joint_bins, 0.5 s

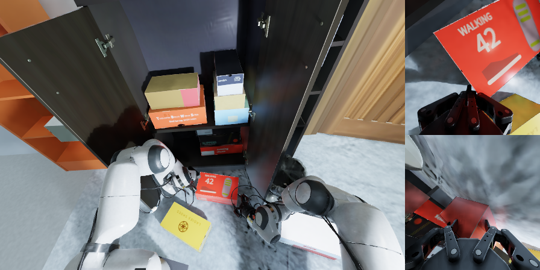R joints -3 85 21 -101 148 126 -61, 501 14 64, 64 60 -47, -75 38 -54, 74. L joints 14 67 -10 -108 -30 169 73, 500 308 74, -3 -28 -96, -54 -80 25, 0. Camera 48 2 1218, 64 25 -73, 24 -96 -12

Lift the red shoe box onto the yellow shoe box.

127 103 132 101 132 126 125 209 127 103 126 110 127 121 122 0
